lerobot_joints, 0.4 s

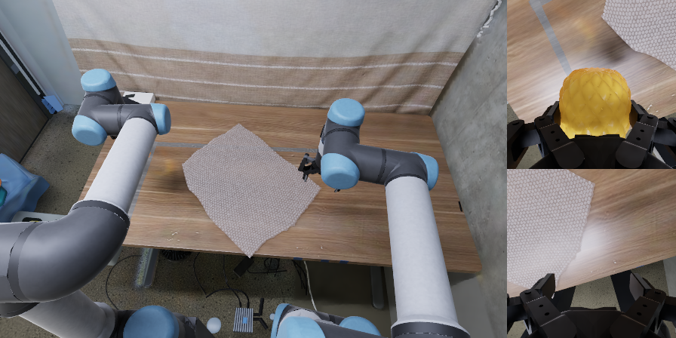R joints -189 -103 112 -97 -89 11, 402 -176 277, -1 2 -100, -34 -94 -1, 85. L joints -176 -83 97 -104 -90 29, 519 424 246, 0 0 -100, -42 -91 0, 73. Camera -88 -5 1046, 57 3 -82, 5 -100 0
{"right_j1.pos": -189.1, "right_j2.pos": -103.5, "right_j3.pos": 111.7, "right_j4.pos": -97.2, "right_j5.pos": -89.1, "right_j6.pos": 10.6, "right_grip.pos": 100, "left_j1.pos": -175.6, "left_j2.pos": -83.2, "left_j3.pos": 97.2, "left_j4.pos": -104.1, "left_j5.pos": -90.1, "left_j6.pos": 29.2, "left_grip.pos": 86}

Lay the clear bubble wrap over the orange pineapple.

{"right_j1.pos": -170.7, "right_j2.pos": -85.0, "right_j3.pos": 104.9, "right_j4.pos": -109.4, "right_j5.pos": -89.4, "right_j6.pos": 2.6, "right_grip.pos": 100, "left_j1.pos": -175.6, "left_j2.pos": -83.2, "left_j3.pos": 97.2, "left_j4.pos": -104.1, "left_j5.pos": -90.1, "left_j6.pos": 29.2, "left_grip.pos": 39}
